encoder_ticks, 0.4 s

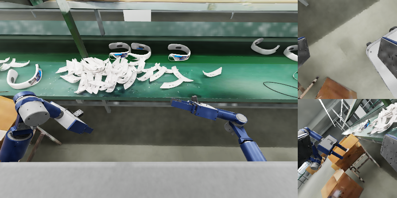R joints -90 72 87 -87 114 74 -50, 482 -119 194, 25 96 9, 71 -12 -69, 86. L joints -98 -76 123 -138 -16 122 -11, 415 326 88, 22 -10 -97, -55 -84 -4, 86. Torso joints 521. Base. Head 0 51. Camera 116 1 676, 62 0 -78, 0 -100 0
1029,2867,3039,1053,3345,2889,1475,86,928,1183,3451,483,1862,3434,1919,86,521,0,0,2048,2048,2633

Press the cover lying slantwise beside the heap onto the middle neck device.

1125,2978,2974,1207,3410,3008,1409,86,833,1124,3480,475,1756,3603,1877,86,521,0,0,2048,2048,2632
